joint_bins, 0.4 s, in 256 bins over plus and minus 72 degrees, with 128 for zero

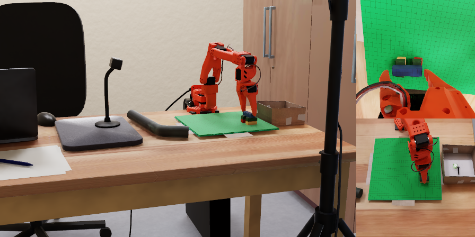R joints -18 17 -8 82 -6, 217 68 40, -1 -1 -100, -99 -15 1, 53. Camera 1508 -502 352, -94 25 -24, 26 97 0

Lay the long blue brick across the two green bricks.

128 128 127 128 128 117
